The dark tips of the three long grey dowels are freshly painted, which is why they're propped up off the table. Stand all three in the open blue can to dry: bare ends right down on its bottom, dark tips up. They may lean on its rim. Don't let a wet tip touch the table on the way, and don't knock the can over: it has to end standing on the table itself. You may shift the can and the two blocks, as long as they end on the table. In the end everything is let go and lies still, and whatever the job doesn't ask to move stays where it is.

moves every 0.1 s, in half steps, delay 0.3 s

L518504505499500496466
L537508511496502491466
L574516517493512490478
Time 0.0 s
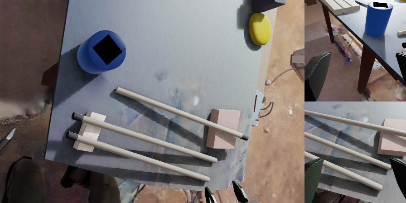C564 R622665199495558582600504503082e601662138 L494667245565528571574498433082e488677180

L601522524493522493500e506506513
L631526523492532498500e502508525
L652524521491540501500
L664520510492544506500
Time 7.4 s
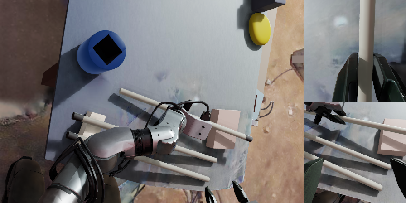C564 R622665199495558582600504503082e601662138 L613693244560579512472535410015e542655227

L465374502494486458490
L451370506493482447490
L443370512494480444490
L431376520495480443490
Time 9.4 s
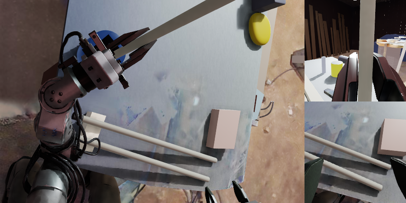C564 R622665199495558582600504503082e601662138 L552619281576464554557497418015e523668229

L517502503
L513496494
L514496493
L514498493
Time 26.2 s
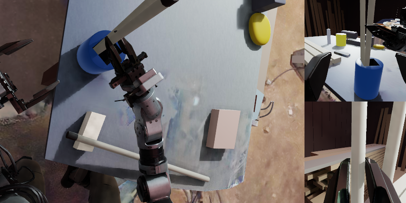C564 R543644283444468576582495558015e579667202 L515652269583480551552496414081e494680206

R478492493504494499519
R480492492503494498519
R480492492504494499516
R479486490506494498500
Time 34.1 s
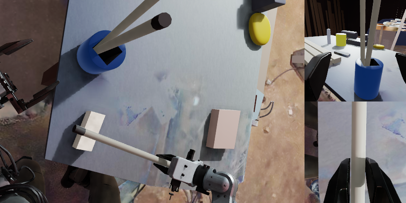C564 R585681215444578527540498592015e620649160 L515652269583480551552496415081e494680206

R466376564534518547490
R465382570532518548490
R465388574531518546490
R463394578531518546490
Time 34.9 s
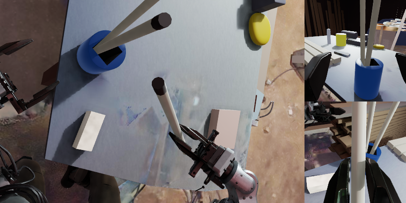C564 R571635241426515566565489575015e614658183 L515652269583480551552496415081e494680206

R456408600535520541490
R451416603535520541490
R448422605538520542490
R447440601533516531490
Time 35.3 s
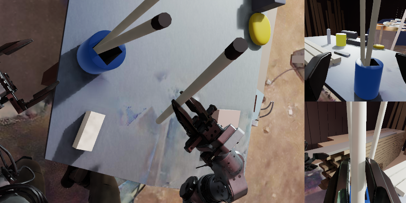C564 R565621255433486573574496567015e603661196 L515652269583480551552496415081e494680206

R450454594528514520490
R458480567517508508490
R466498542511502502490
R476498514509498499490
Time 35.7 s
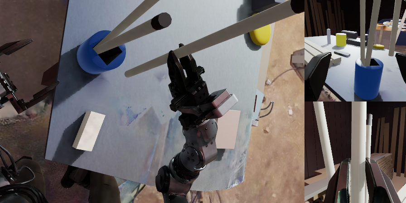C564 R557610276450457575582505557015e587661206 L515652269583480551552496415081e494680206

R476486497511496498490
R477476487509496496490
R477476487509494496490
R477478487509494496490
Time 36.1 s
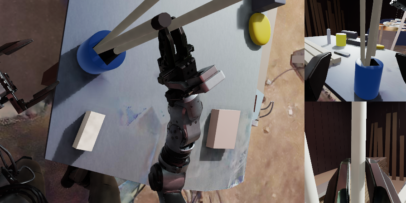C564 R556612283455455577584507554015e583659208 L515652269583480551552496415081e494680206

R477476487509494496490
R478476488509494496490
R478478488509494496490
R478478488509494496490
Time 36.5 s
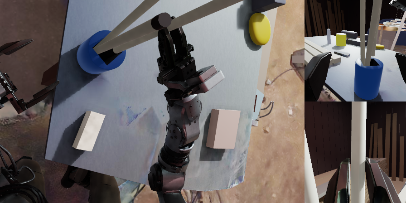C564 R556612283455454577584506554015e583659208 L515652269583480551552496415081e494680206

R478476486509496496490
R478478486508496497490
R478478486508494497490
R477478487508494497490
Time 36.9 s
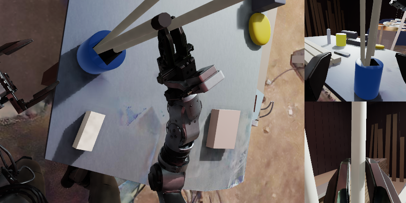C564 R556612283454454576584506554015e583658208 L515652269583480551552496415081e494680206

R478478488508494497490
R479480487508494497490
R478480488508494497490
R477486480512494497490
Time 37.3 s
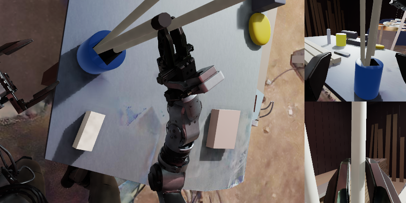C564 R556612283454454576584506554015e583659208 L515652269583480551552496415081e494680206

R475494473517496496490
R473508475517496496490
R475512478514494495490
R476532482511494495490
R479554487508494497490
R481568489508494497490
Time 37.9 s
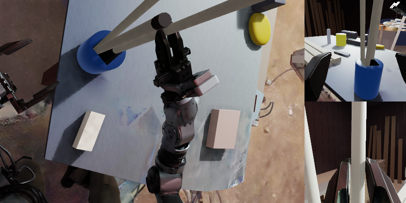C564 R556616282455452576585504553015e583662206 L515652269583480551552496415081e494680206

R481570489509494496490
R481564489509494496490
R481558489509494496490
R479538490511494498490
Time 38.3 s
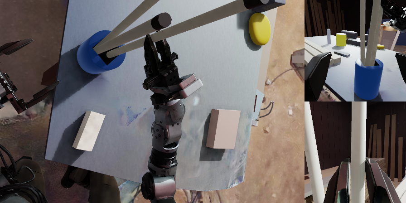C564 R557629281455453576585505553015e581666202 L515652269583480551552496415081e494680206

R479524490511494498490
R480502492509494499490
R482488491508494497490
R479486495505494497490
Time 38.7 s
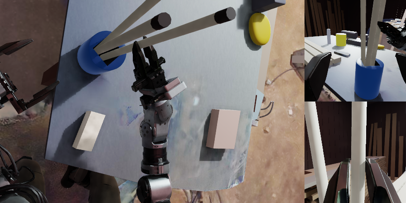C564 R557643281455453576585504553015e580668200 L515652269583480551552496415081e494680206

R479484495505494497490
R479486495505494497490
R479486495505494497490
R479486495505494497490
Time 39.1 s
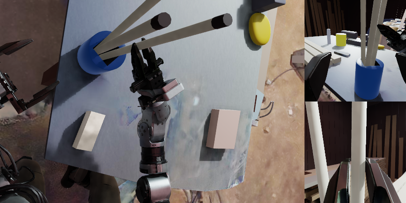C564 R557643281455452575585504553015e579668200 L515652269583480551552496415081e494680206

R479484495505494497490
R479484495505494497490
R484486494506494498490
R484486494506496498490
R484486494506496498490
R485486496506496498490
R484486494506496498490
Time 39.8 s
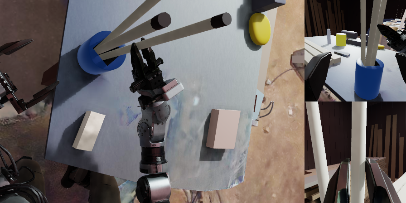C564 R557643281454452575584503554015e579668200 L515652269583480551552496415081e494680206

R485486496506496498490
R485486496504496499490
R485486496504496499490
R485486496503496498490
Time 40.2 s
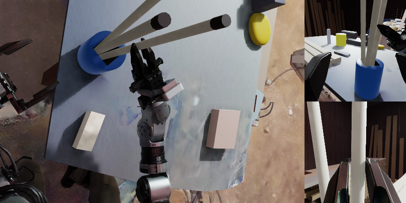C564 R556643280454451574584503554015e579668200 L515652269583480551552496415081e494680206

R484486494503496498490
R484486494506496498490
R487486495506496498490
R487486495506496498490
R485486496504496499490
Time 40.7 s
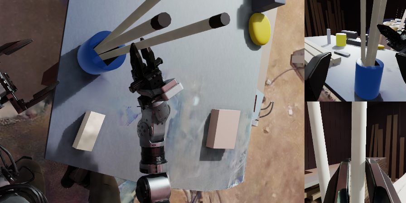C564 R556643280454452575584503554015e579668200 L515652269583480551552496415081e494680206

R487486495504496499490
R487486495504496499535
R485486496506494498535
R487484495506496498529
R487484495506496498510
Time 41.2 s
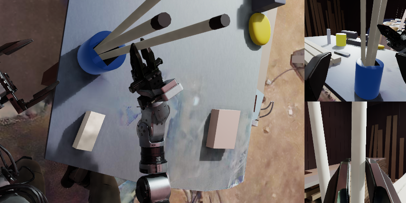C564 R556643280454452575584503554021e579668200 L515652269583480551552496415081e494680206

R488484493506496498500
R487484495504496499500
R487484495504496499500
R489484495504496499500
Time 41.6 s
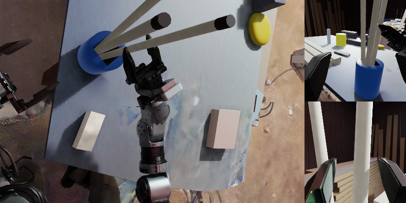C564 R556643280454452574584503554049e579668200 L515652269583480551552496415081e494680206

R488486493506496498500
R490486492506496498500
R498482482506498498500
R504482471506498498500
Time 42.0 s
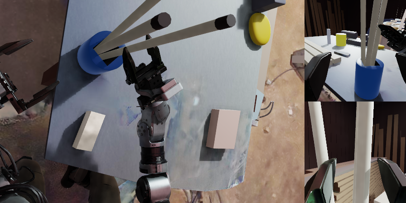C564 R556643280453452574584503554049e579669199 L515652269583480551552496415081e494680206

R515474444506496498500
R527470426507496500500
R527462419508494502500
R524460421510492501500
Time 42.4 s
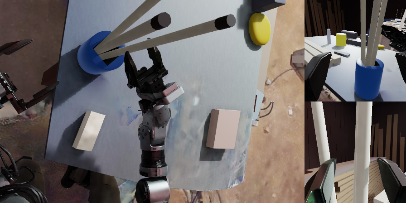C564 R558644277454453575584503554049e581672195 L515652269583480551552496415081e494680206

R513464441510492501500
R504470456507492500500
R498476475507494503500
R495482486504496502500
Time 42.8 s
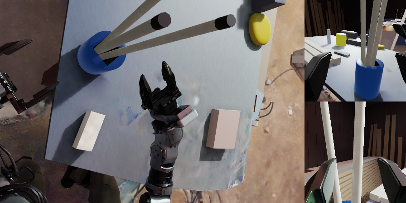C564 R565642265453453575584502554049e584676186 L515652269583480551552496415081e494680206

R494486492504496502500
R493486493
R493488493506496501500
R494488494
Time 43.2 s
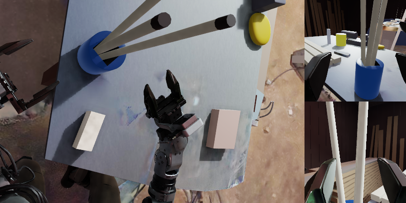C564 R566640263453452574584502555049e586677183 L515652269583480551552496415081e494680206

R494488494
R495490496
R494488494
R494488494
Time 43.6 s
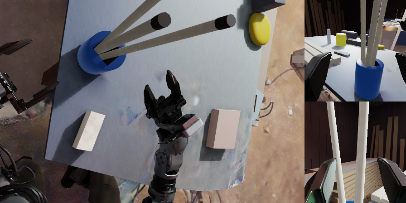C564 R566640262453452574584502555049e586677183 L515652269583480551552496415081e494680206

R494488494
R494488494
R494488494
R494488494
R494488494
R494490494
R495492496
R496494498
R496496498
R496496498
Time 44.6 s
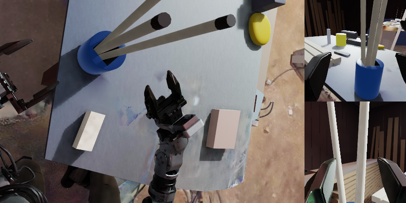C564 R565639262452451573583502555049e586677183 L515652269583480551552496415081e494680206

R496496498
R497498499
hold
hold
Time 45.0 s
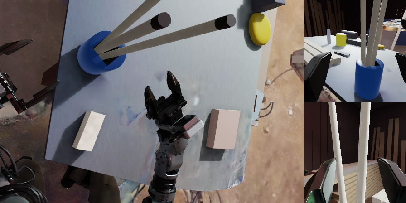C564 R565639262452450572583501556049e586677184 L515652269583480551552496415081e494680206

done
